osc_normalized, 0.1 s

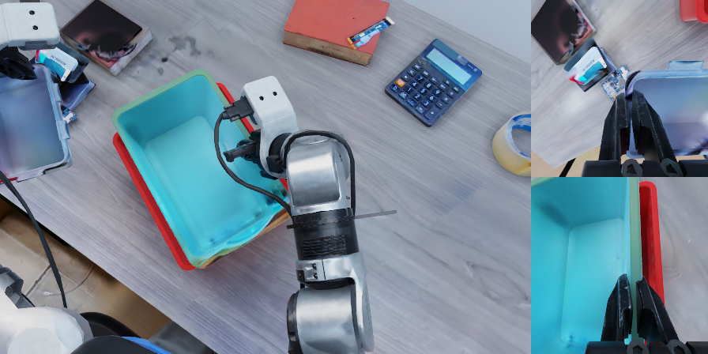R 319 161 110, 6 68 -73, 87 -40 -30, 2. L 227 441 173, 24 2 -97, -62 -77 -16, 2. Camera 112 -16 696, 30 20 -93, 56 -83 0

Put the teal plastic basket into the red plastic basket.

[0.000, 0.000, 0.000, 0.000, 0.000, 0.000, 1.00, 0.000, 0.000, 0.000, 0.000, 0.000, 0.000, 1.00]
